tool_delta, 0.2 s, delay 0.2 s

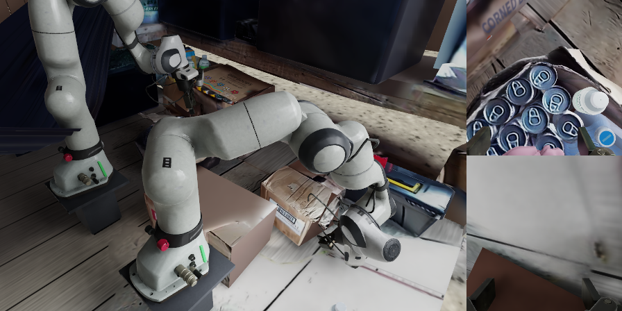R 375 900 800, -24 62 75, -76 36 -54, 88. L -195 596 1289, 20 98 6, 4 5 -100, 88. Camera 921, 0 56 83, 100 0 0

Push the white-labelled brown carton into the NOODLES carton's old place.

R466510534499500500500 L500500500500500500499
